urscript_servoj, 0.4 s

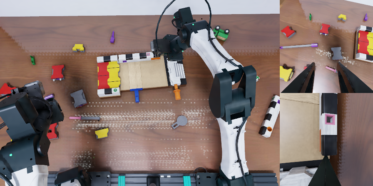R joints 16 140 121 -53 -23 -81, 510 -51 60, 18 44 -88, 96 11 26, 0. L joints 18 48 45 -42 0 0, 243 337 209, 68 25 -69, 33 -94 -1, 39. Camera 54 30 794, 35 2 -93, 0 -100 -2
servoj([0.2736, 2.4405, 2.1076, -0.9192, -0.3951, -1.4182]) # right
rq_move(255) # right
servoj([0.3074, 0.8383, 0.7833, -0.7384, -0.0055, -0.0017]) # left
rq_move(147) # left

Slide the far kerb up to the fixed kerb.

servoj([0.2951, 2.4567, 2.1352, -0.9144, -0.3801, -1.3767]) # right
servoj([0.3023, 0.8324, 0.7867, -0.7381, -0.0144, -0.0060]) # left
rq_move(146) # left
